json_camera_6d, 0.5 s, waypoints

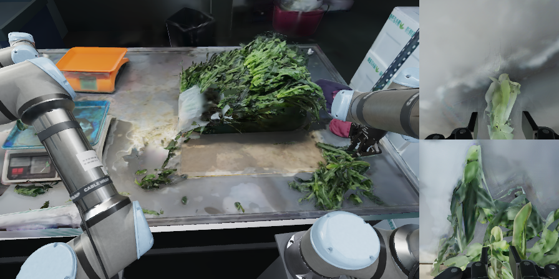R 513 43 809, -1 64 77, 12 77 -63, 27. L -763 -121 1012, -16 86 49, 92 31 -25, 51. Camera 725, 1 -64 -77
{"right": {"position": [0.513, 0.043, 0.809], "rotation": [0.993, -0.082, 0.085, 0.117, 0.766, -0.632], "gripper": 0.027}, "left": {"position": [-0.763, -0.121, 1.012], "rotation": [0.365, -0.408, 0.837, 0.918, 0.309, -0.250], "gripper": 0.051}}

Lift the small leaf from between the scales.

{"right": {"position": [0.513, 0.004, 0.761], "rotation": [0.993, -0.079, 0.082, 0.113, 0.761, -0.639], "gripper": 0.028}, "left": {"position": [-0.763, -0.121, 1.012], "rotation": [0.373, -0.406, 0.834, 0.915, 0.313, -0.256], "gripper": 0.043}}
